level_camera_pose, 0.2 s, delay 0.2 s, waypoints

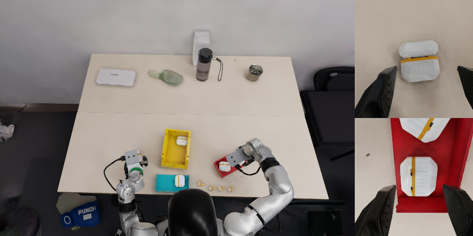R 279 954 244, -7 100 -5, -44 1 90, 50. L -191 947 244, -17 69 71, 97 0 24, 66. Camera 998, 0 90 43, 100 1 0
R570739311493600495456501590050 L452737311483569571597500524066

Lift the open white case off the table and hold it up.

R547723309461592496475493597049 L451747313475575562593501535066
